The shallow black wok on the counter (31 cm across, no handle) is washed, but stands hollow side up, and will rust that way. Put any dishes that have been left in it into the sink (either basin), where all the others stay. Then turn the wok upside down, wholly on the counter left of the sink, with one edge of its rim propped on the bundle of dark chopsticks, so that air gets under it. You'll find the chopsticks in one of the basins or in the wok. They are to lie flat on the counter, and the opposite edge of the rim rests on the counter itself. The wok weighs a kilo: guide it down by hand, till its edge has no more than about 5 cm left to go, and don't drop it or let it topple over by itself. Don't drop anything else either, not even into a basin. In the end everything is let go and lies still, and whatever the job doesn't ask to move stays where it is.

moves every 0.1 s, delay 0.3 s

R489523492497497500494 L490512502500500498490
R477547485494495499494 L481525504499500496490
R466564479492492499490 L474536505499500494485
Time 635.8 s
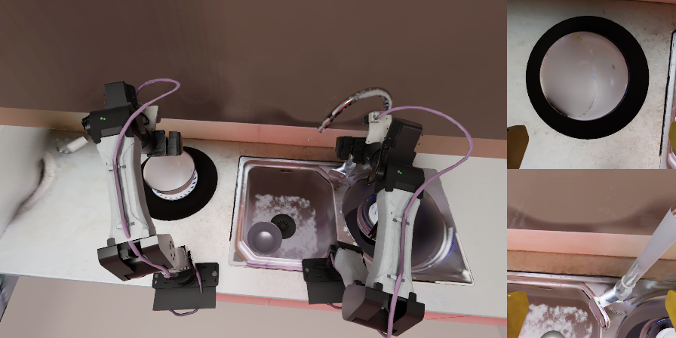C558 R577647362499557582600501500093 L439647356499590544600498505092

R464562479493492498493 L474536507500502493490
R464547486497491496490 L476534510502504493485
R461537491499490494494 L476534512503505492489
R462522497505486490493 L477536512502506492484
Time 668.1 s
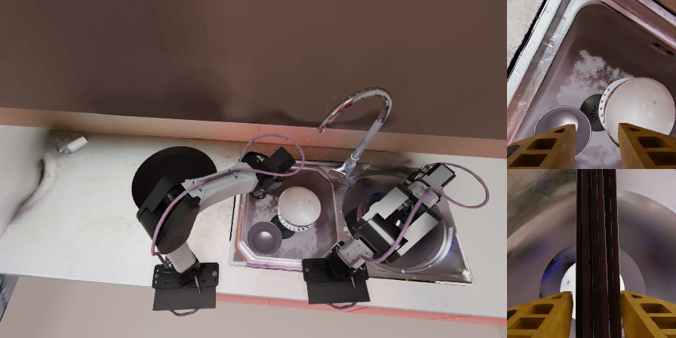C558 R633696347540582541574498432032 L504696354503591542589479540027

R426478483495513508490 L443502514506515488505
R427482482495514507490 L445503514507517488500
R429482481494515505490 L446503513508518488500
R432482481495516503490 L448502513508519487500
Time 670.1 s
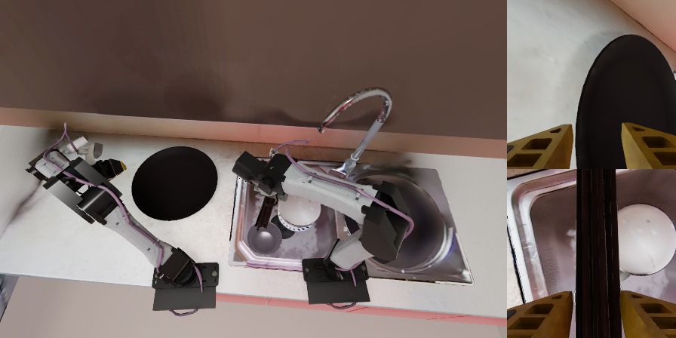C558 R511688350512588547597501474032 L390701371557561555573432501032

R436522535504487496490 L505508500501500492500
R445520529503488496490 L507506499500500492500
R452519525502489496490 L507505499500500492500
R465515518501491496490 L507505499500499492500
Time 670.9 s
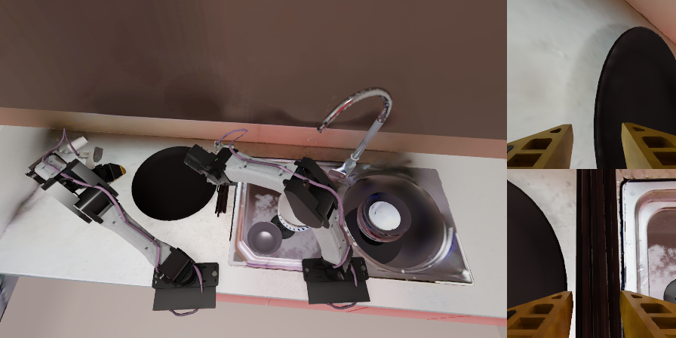C558 R477698366500585552600503495032 L389704371559558555571429498032

R499508499499499496490 L502499500
R499508499499500496490
R499508499499500496490
R501508499499500496490
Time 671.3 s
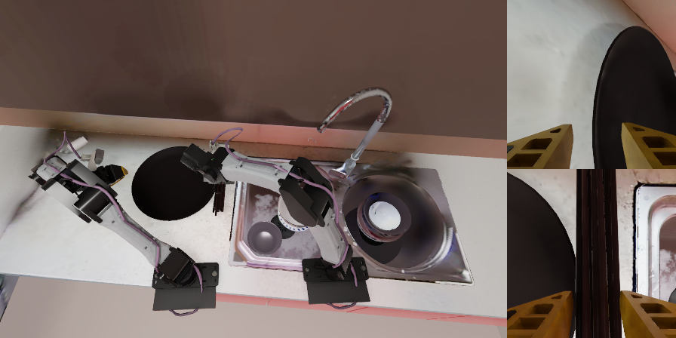C558 R476698367500585553600502497032 L390704371561556556568427498032

R503506498500500496490
R504502499500501497490
R504500501
R503499502
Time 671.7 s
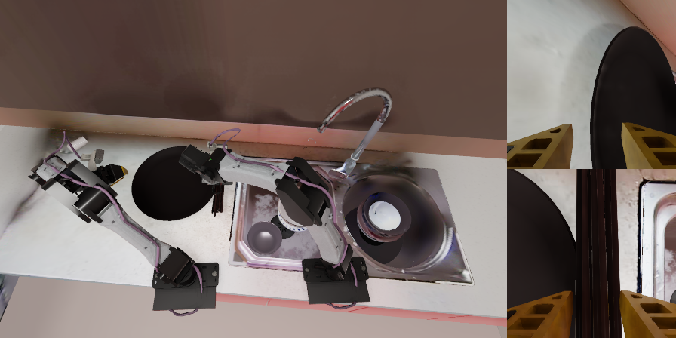C558 R475700366501586551600500498032 L390704371562556556568427498032

R502499502
R501499502
hold
hold
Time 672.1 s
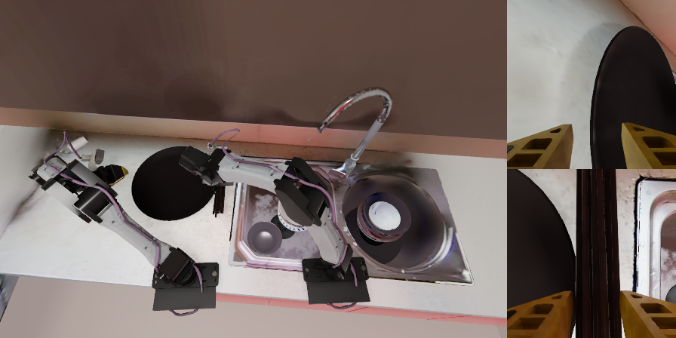C558 R476700366503586552600499497032 L391704371562556556568426498032

hold
hold
L508509497
L514515495
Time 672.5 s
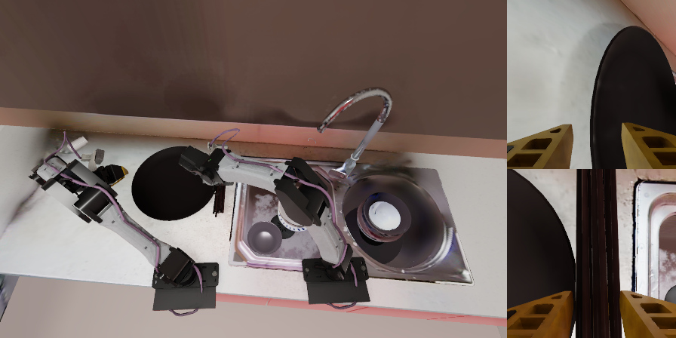C558 R476700366503585552600498497032 L391705370562556555567426499032

L516517495
L509507502503500505492
L504499507505499508492
L502495509505499508500
L502494509505499507500
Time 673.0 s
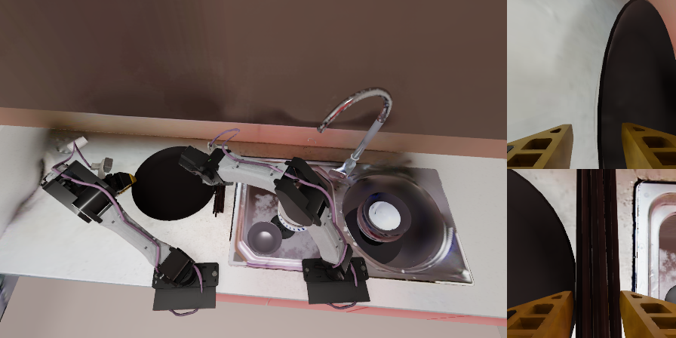C558 R476700366503585552600499497032 L397713366565554553563422502029

L498493509504499506500
L499494508504499505494
L500494508504500505494
L502495507504500504500
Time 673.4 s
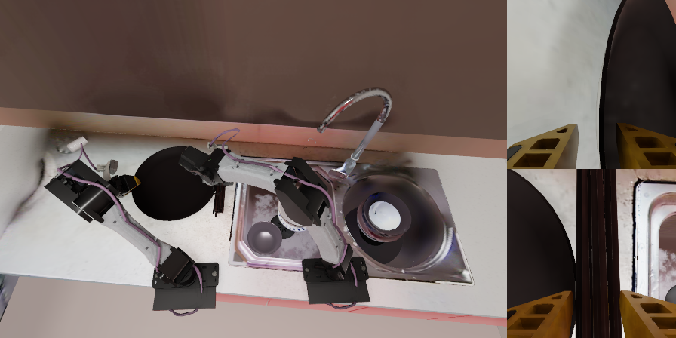C558 R476700366503585552600499497032 L399715367564555554565424501025

L503496507503500504500
L502496507503500504500
L500496507502500504500
L499496506502500504500
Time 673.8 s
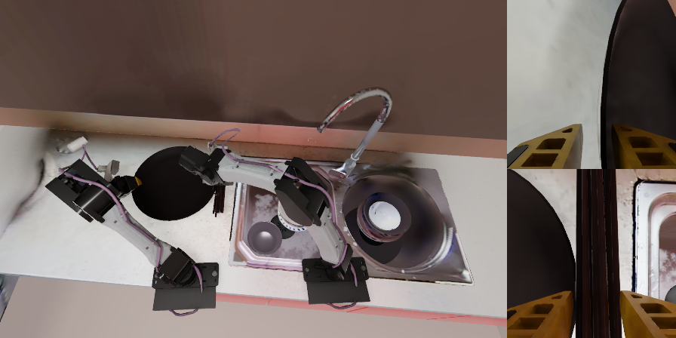C558 R476700366503585552600499497032 L400715367563555555565424500019

L499496506502500504500
L498496506502500504500
L498496505501501504500
L498496505501501504500
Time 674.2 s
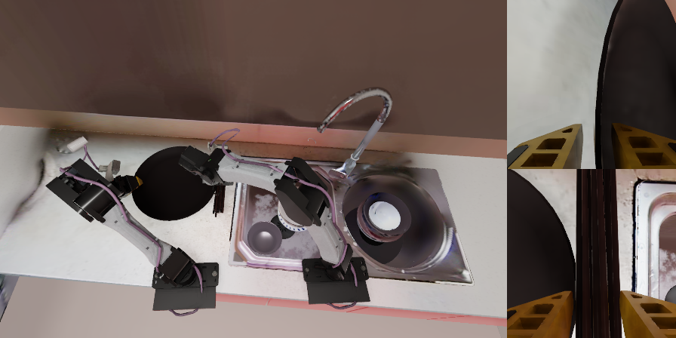C558 R476700366503585552600499497032 L401715367563554556565424500019

L497496503501500503500
L497496501
L497496500
L499498499
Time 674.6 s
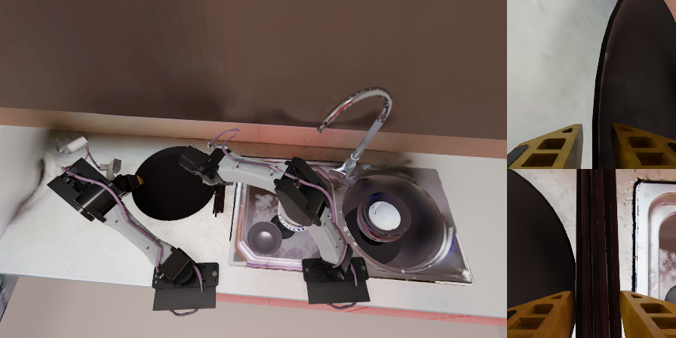C558 R476700366503585552600499497032 L401715369562555556567426499019

hold
hold
hold
L500500499499500500481
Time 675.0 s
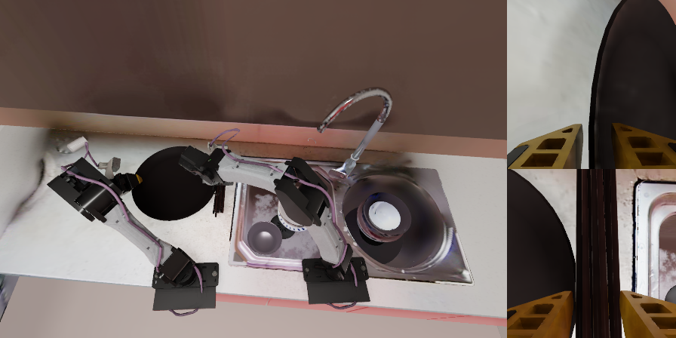C558 R476700366503585552600499497032 L401714369561556556568427499019

L501500499500500500481
L501500499500500500494
L501500499500500499495
L501500500500500499494
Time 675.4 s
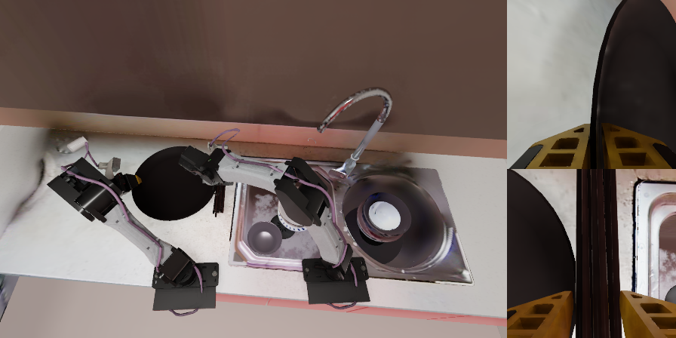C558 R476700366503585552600499497032 L400715369561556556568427499006

L499492500500500502495
L498485501500500505495
L492474501500500510494
L487463501501500514494
L480456502502500516494
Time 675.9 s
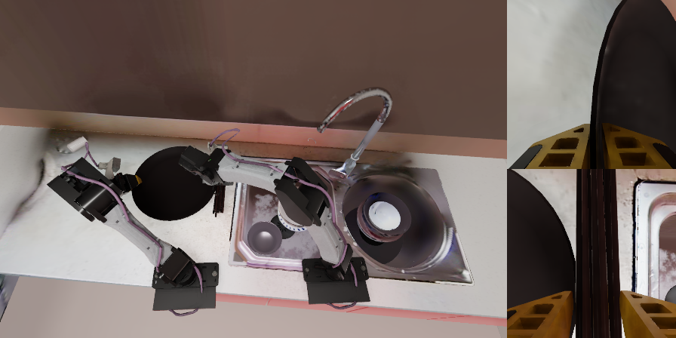C558 R476700366503585552600499497032 L400714369560557556569428499006

L476451504503499517494
R493500500 L472449505503499516494
R485500500 L469447505504499516494
R487501500 L476457504504499511494
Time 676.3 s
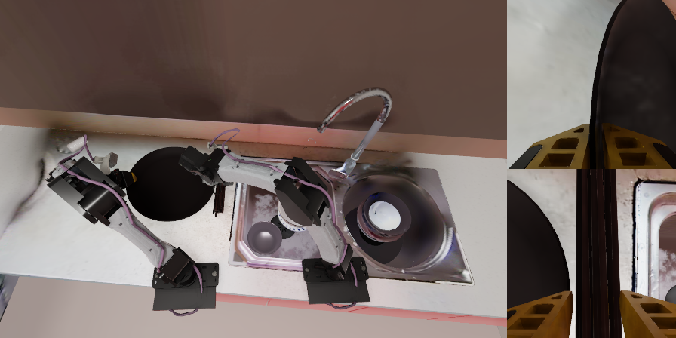C558 R476700366503585552600499497032 L396706368551568553580441499006

R484505496 L474456503505499512494
R482508494 L473454503506499513494
R484507496 L478458504506500511494
R485512496 L473455505507500513494
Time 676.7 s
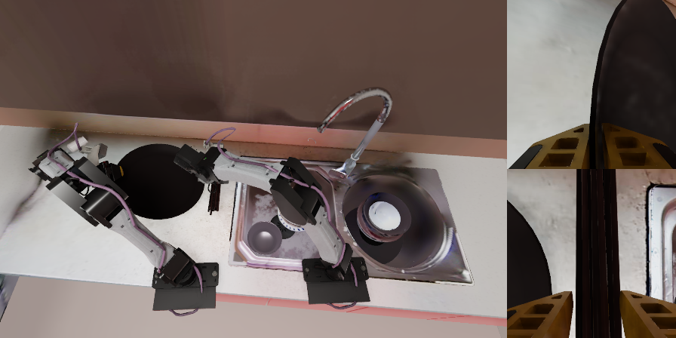C558 R471700368501585553600500497032 L388698368541575552588452500006

R488516495 L471453505507500515494
R491512497 L476458505507500512494
R495518496 L476459505507500512494
R500519496 L479463504507500511494
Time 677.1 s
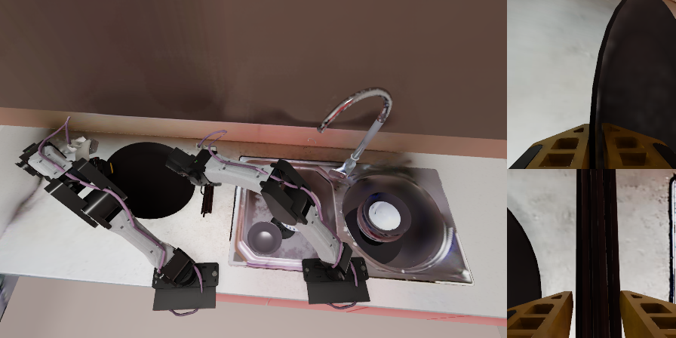C558 R464704367501585552600500497032 L380690368530580552594465499006

R502517498 L482466505507500509494
R503521498 L483468506507500509494
R504523497 L484469506507500508494
R504523497 L484470507507500508494
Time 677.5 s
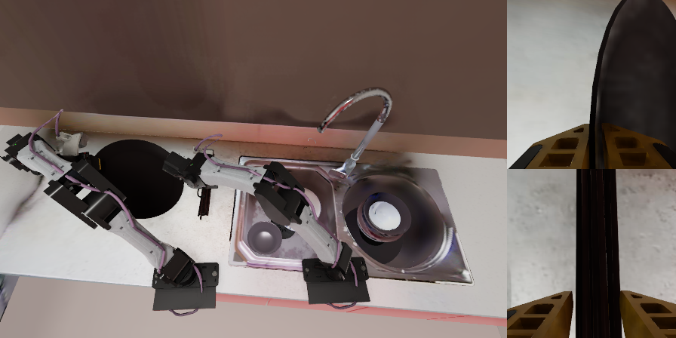C558 R463708367501586552600501497032 L374684367522583552597475499006

R504518497 L487474507508500506494
R503515498 L489476508508500505494
R503513498 L490478508508500504494
R504514497 L489475509508500506494
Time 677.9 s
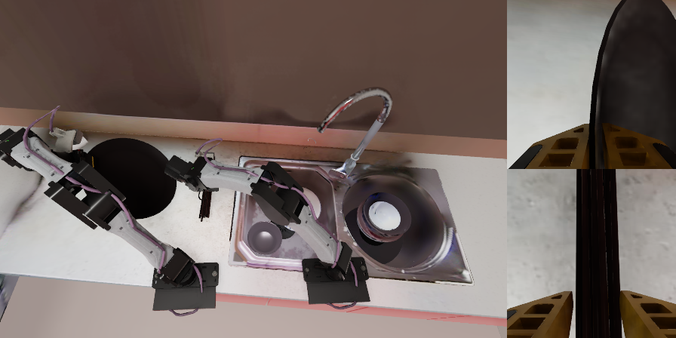C558 R463713367501586552600500497032 L371680367516584551598482498006

R505515496 L488475509508500506495
R505515496 L489477509508500505494
R505514497 L491478510508500504495
R505512497 L492480510508500503495
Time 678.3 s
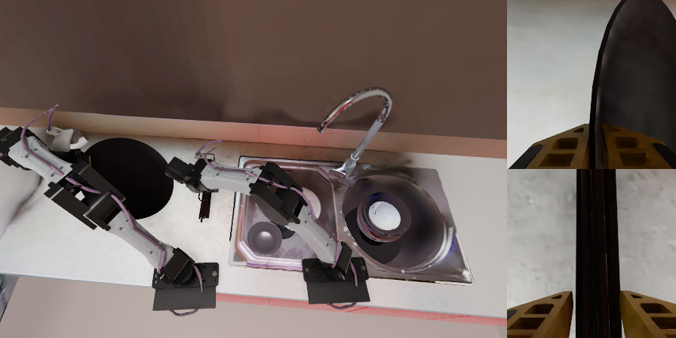C558 R462714367501585552600501497032 L370679366514585551599484498006

R505510497 L493481510508500502494
R505509496 L494482510508500502495
R505508496 L494482510508500502494
R506508496500500497490 L495484509508500501495
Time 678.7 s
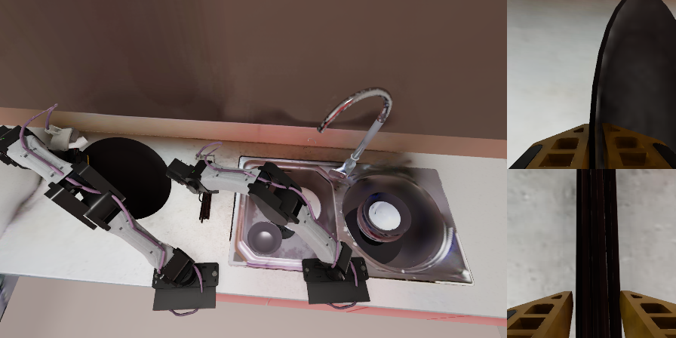C558 R462716367501585552600501497032 L369678366513585551599486498006

R506508496500500497490 L498488508507499499495
R505507496 L502492507505499497494
R504506496 L507495506504500495494
R505506497 L508496506504500495494
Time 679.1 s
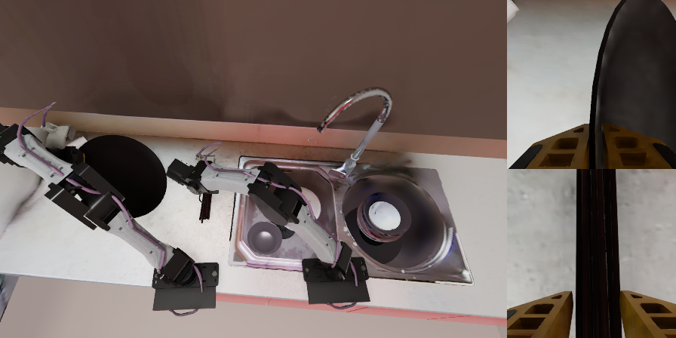C558 R462716367501585552600501497032 L366675367508584553600492498006

R504506496 L508496505503500495494
R504506497 L507496503503500496494
R504506497 L505497502502500497494
R504506496 L503499500
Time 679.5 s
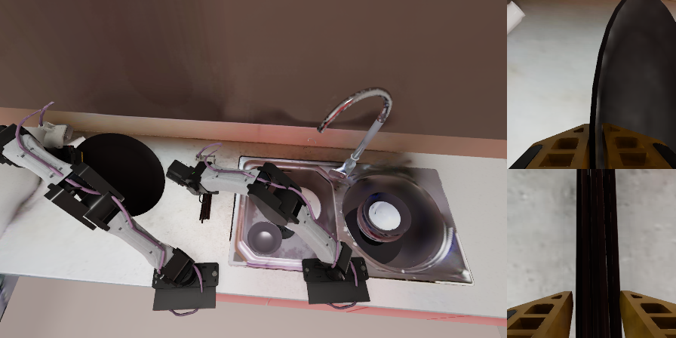C558 R462716367501584553600501497032 L366674368509583556600490498006

R504506497 L503499500
R504506497 L502500499
R504506497
R504506497
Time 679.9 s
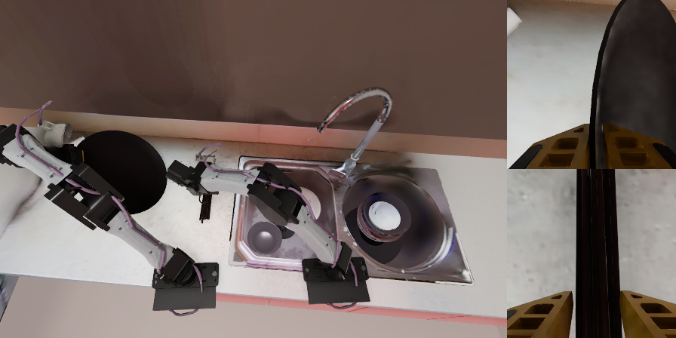C558 R462716367501584554600500497032 L367674369511581557599489497006

R504506497
R504505496498499498514 L495493500500500505494
R505503497498499498513 L489486499500500509494
R504501497498499498515 L485476499500500515494
R501494499 L481468499501500520494
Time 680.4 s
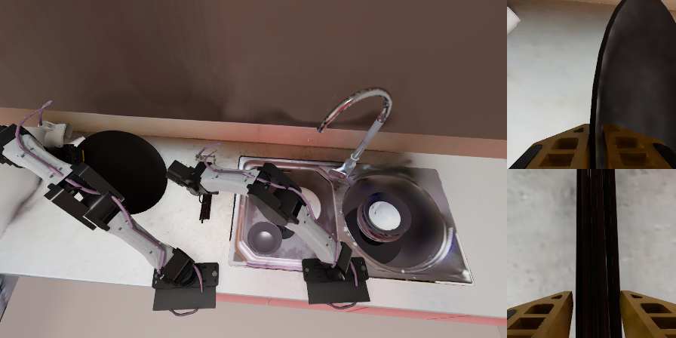C558 R462716367501584554600500497032 L367674369511582557599488497006

R500477499 L483465497500500524494
R499462499 L485462495499499527494
R505449500499501501500 L492458494500499530494
R511440500500503502500 L498455495501499531494
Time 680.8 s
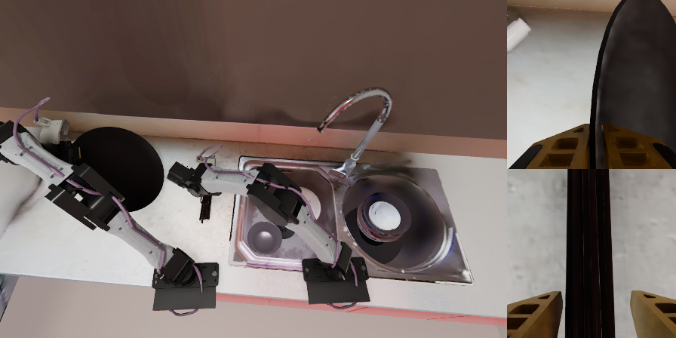C558 R464718366504585553600498497046 L365670369506581558600494497006

R518439499500505502500 L500459495501499530494
R528444497500506503500 L504464496501499529494
R535452495501507504500 L504469497501498530494
R544462493500508503500 L503470498501497531494
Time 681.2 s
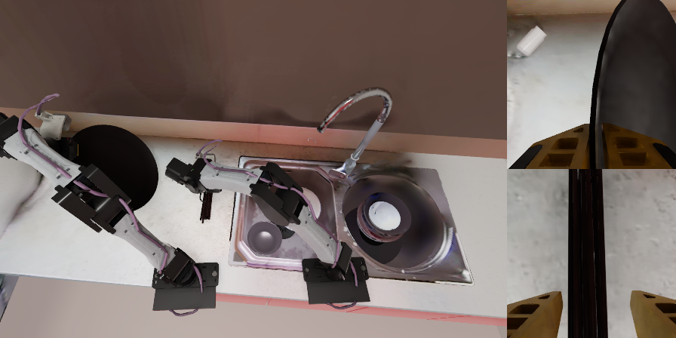C558 R466709365507586551600495496046 L369662368495582558600509496006

R547471493500508503500 L503468498503496533494
R546478493500507503500 L501464500505494534494
R545481492501507504500 L500463501506494536494
R528481497502505505500 L487464503506493533494
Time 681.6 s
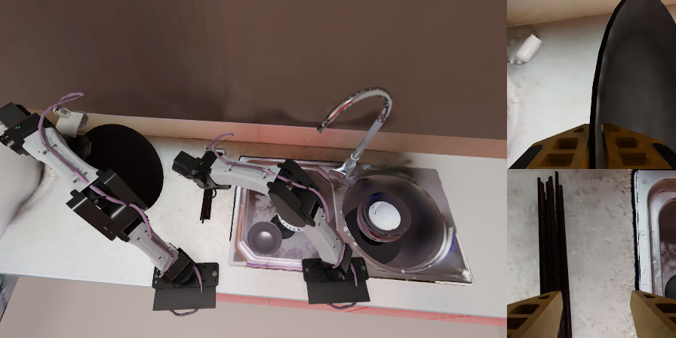C558 R478700363510586551599495489046 L381660367490582556598518491006

R526480498502505506506 L486464504507492534494
R529482497502505506506 L487464505508491536494
R540484493501506505500 L492464503508491539494
R529483496502505505500 L486463504508491535494
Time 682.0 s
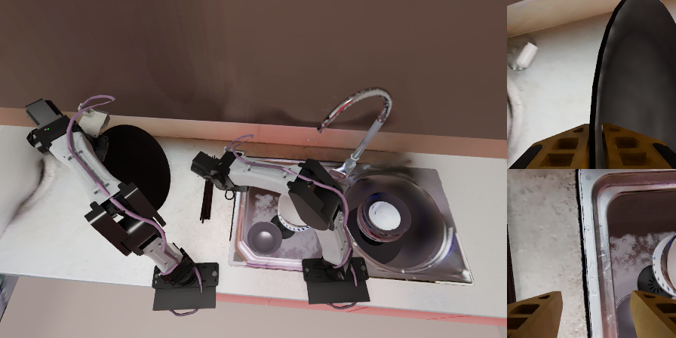C558 R492699360513586550599495484050 L393657366481581556595530488006

R526482497502505506500 L487468504508490535494
R528485496502505505500 L487470505508489536494
R539487492501506504500 L492470504509488540495
R529485495501505504500 L483474507507488536495
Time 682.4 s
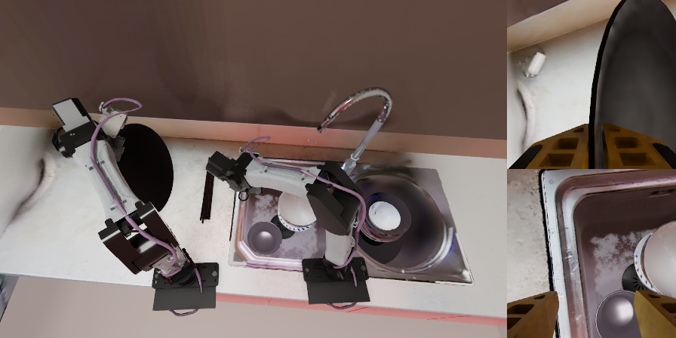C558 R502697358515586549598495479052 L402655366475577558590540486006

R528484495501504505500 L481480507507486535494
R530487494501504504500 L483484508507485536495
R541490490500505503500 L492486506507485538494
R529489494500504503500 L482488507506484534494
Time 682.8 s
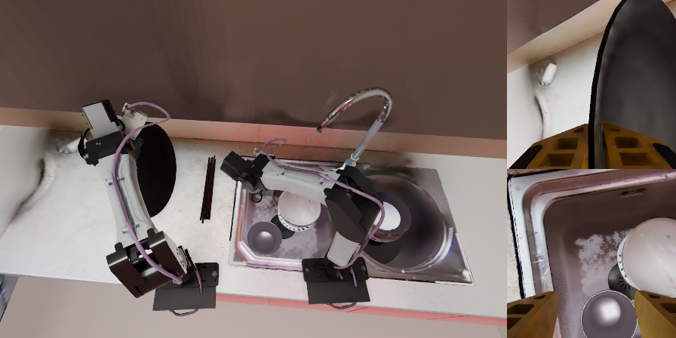C558 R512696356517586549597496474052 L412651365466570563583554485006

R527488494500503504500 L479494507505481532494
R530490492500502503500 L481498506505480532494
R540492488499503503500 L489501503504480535494
R529490491499502503500 L483502501502480530494
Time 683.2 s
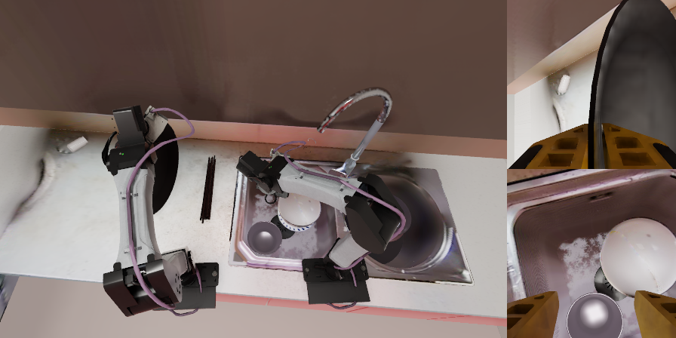C558 R524695355519585548595497468052 L422649365458560568573567485006

R526490492499501503505 L480505498501479528494
R529493490498501503505 L481508496501478528494
R538495485497502503500 L487511494500479530494
R528493489498501503500 L483510493499479526494
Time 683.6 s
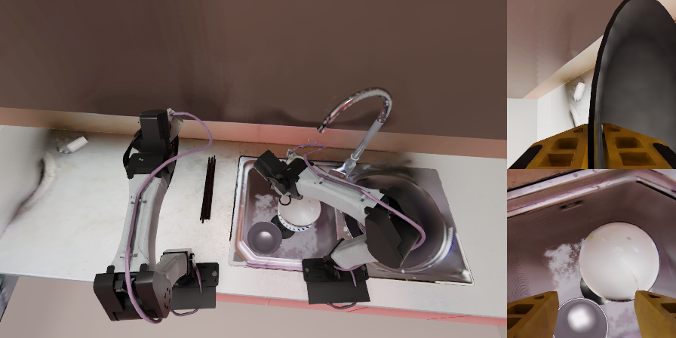C558 R536694352522585548593497462055 L429649368450549572562578490006

R525493489498500503500 L480512492498479524494
R528495489497500503500 L480513491498479523494
R535497486497501503500 L483515491498480524494
R526495489498500503500 L481515490497480523494
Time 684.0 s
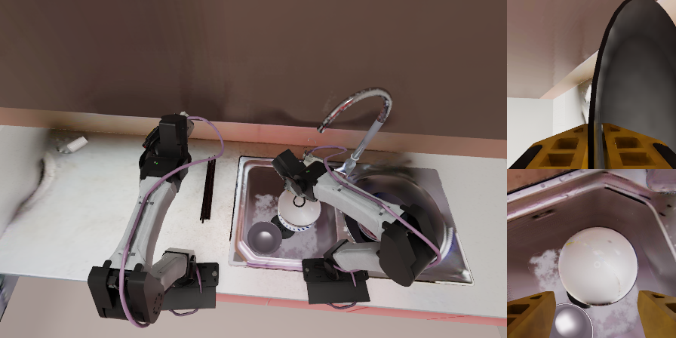C558 R546692350523585547591498458056 L434650369445542572554584493006

R518495490498498503500 L477513490496481520494
R515497492497498503500 L474512490495481518494
R515497491498498503500 L474511490495481517494
R513496492498498503500 L474511490495482517494
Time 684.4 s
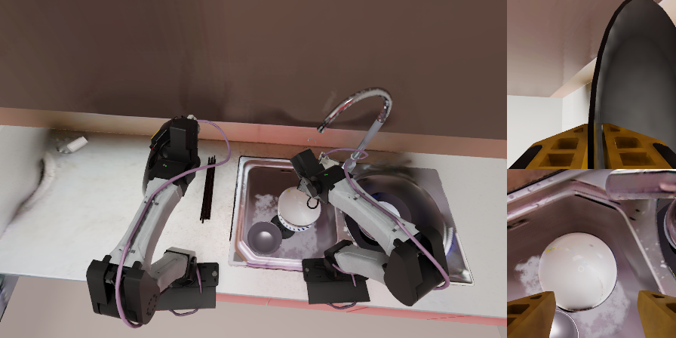C558 R557692348526585545588498453056 L436651369442536573549587495006

R509496493499497503500 L474511490495482517494
R506497494499497503500 L474511489495482516494
R505498494499497503500 L475510488494483515494
R504497495499497503500 L476508486494484514494
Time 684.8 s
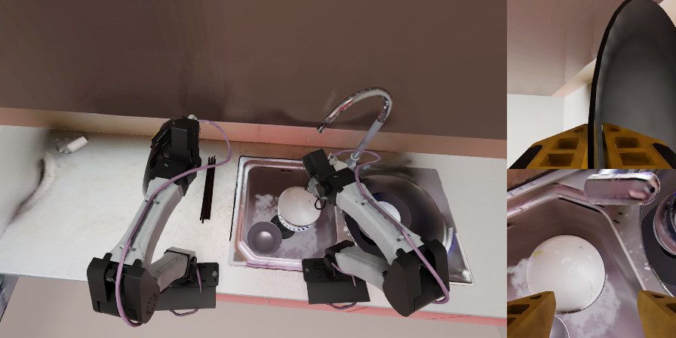C558 R563692347527586544587497451056 L436651369440535572548588497006

R504496496499498504500 L477508484493485513494
R504496496499498504500 L478508484493485512494
R501497497500498504500 L478508484493485512494
R498497497500497503500 L478508484493486512494
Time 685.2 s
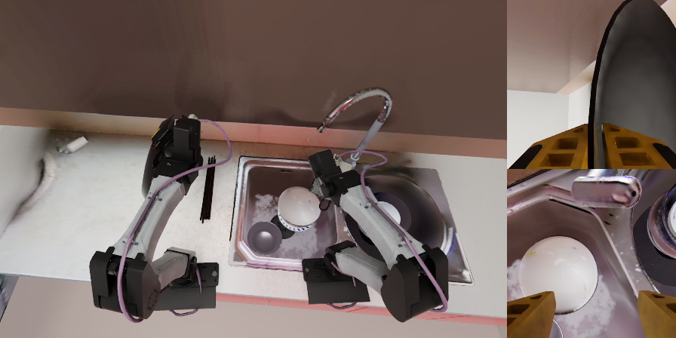C558 R566692346528586543587497451056 L435652371438533571545589499006

R496497498500497504500 L478508484493486512494
R496496499500497504500 L478508483493486512494
R496496499501497504500 L479507484493486512494
R496496499501497504500 L479507484494486511494
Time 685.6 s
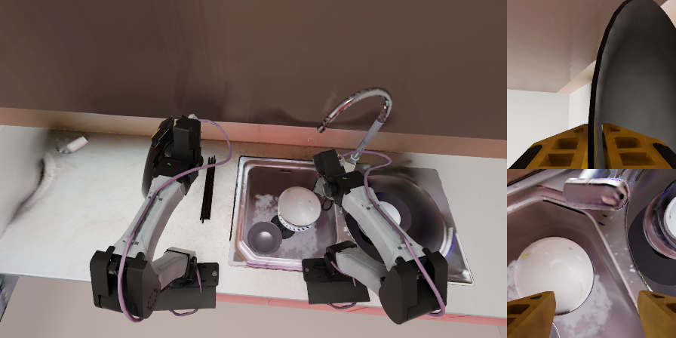C558 R568692345528586542587496451056 L435652371437532571545589499006

R496496499501498503500 L480506484494487511494
R497498499 L480506484494487511494
R498499500 L480506484493487511494
R499498501 L480506484493487511494
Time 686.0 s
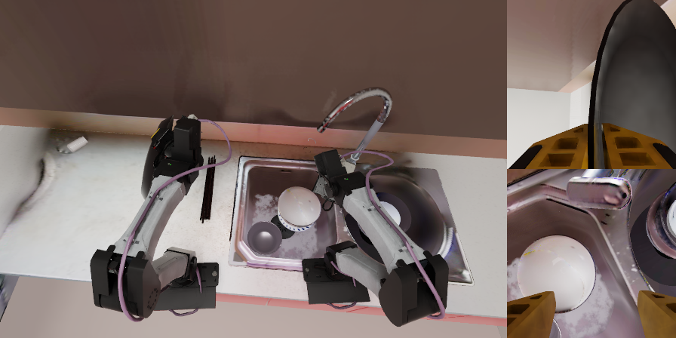C558 R567691345525587543588499452056 L435652371436532570544590500006

R499498501 L480506484493487511494
R500498502 L480506484493487511494
R500498502 L480506484493487511494
R500498502 L480506484493487511494
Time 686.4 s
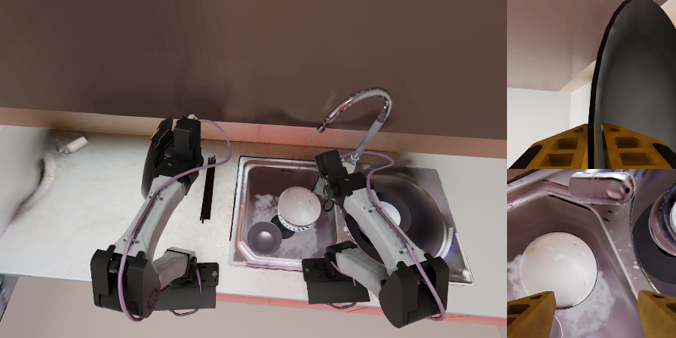C558 R567692345524587543588499453056 L435652371436532570544590500006

R500498502 L480506484493487511494
R500498502 L480506484493487511494
R500498502 L480506484493487511494
R500498502 L480506484493487511494
R501498501 L480506484493487511494
L480506484493487511494
L480506484493487511494
L480506484493487511494
L480504485493487511494
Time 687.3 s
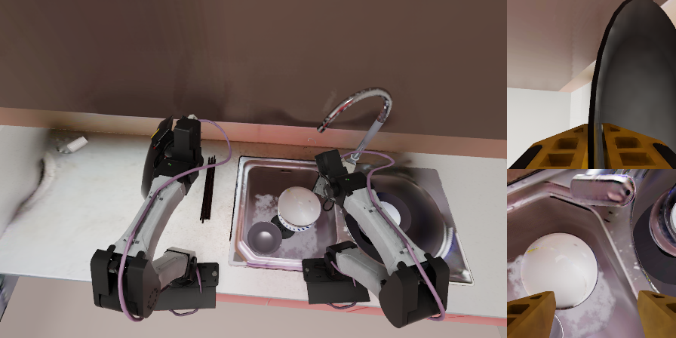C558 R567691345524587543588499453056 L435652371436532570544590499006

L479501487493487511494
L479499487493487511494
L479496486494487511494
L479494485494487510494
L479492484494487510494
L479491484494487510494
L480490483495488511494
L480489483495488511494
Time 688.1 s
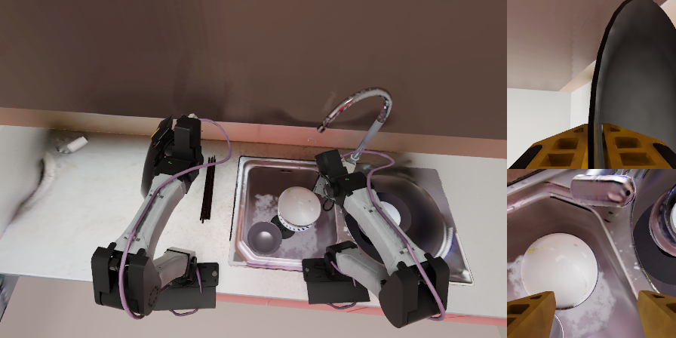C558 R567691345524587543588499453056 L434652372436533570544590499006

L480489483496488511494
L481489483496488511494
L481489483496488511494
L481489483496488511494
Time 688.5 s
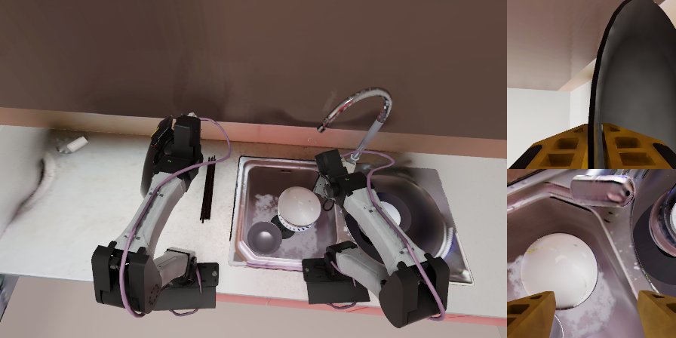C558 R567691345524587543588499453056 L434652372436534569544590497006

L481489483496488511494
L481489484497488510494
L482488485498488510494
L483488486499488509494
L484488488501489508494
L486487491502490507494
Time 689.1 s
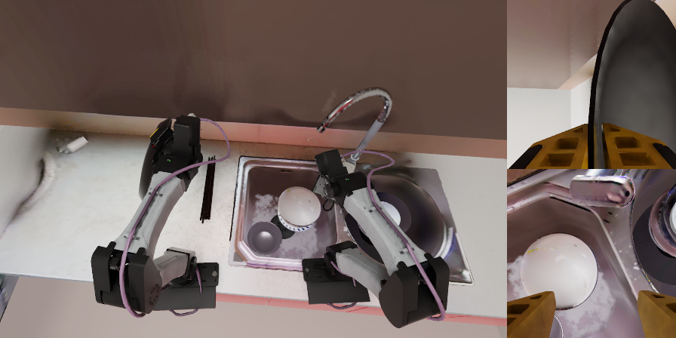C558 R567691345524587543588499453056 L433653370435535567543590494006

L488487493504491506494
L490486495505492505494
L491485496506492505494
L491485497507492504494
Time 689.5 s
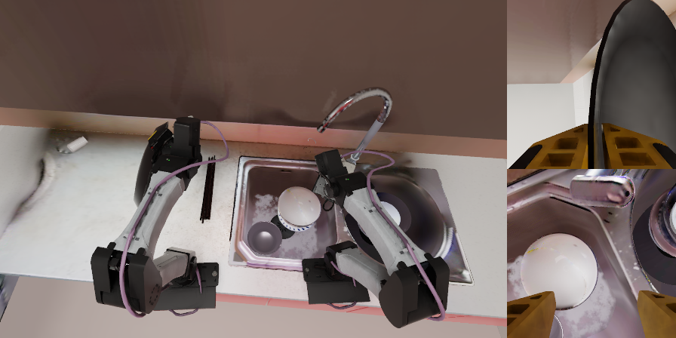C558 R567691345524587543588499453056 L432653368432536563540591490006

L492484497508493504494
L493484498508494503494
L494483499509495502494
L495483499509495502494
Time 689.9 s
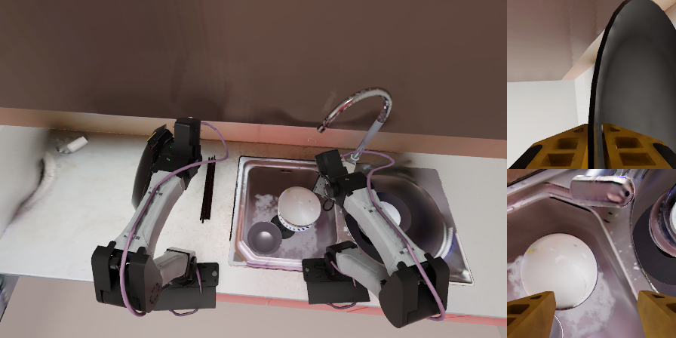C558 R567691345524587543588499453056 L431654367430536561538592489006

L496483500509496501494
L497483501509496501494
L498483502509497500494
L499485503508498500494
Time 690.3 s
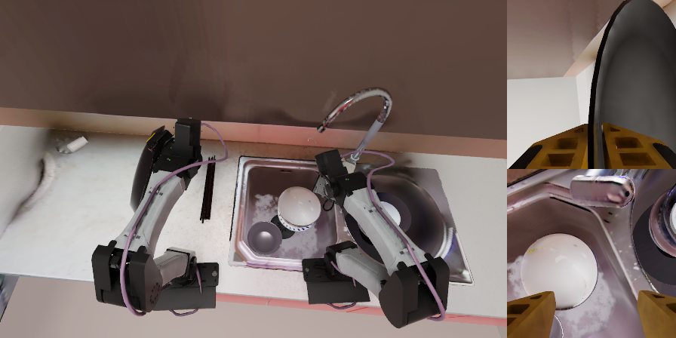C558 R567691345524587543588499453056 L430654367428535560536592489006

L500487503507499499494
L501490503505500499494
L502493502504501499494
L502494501
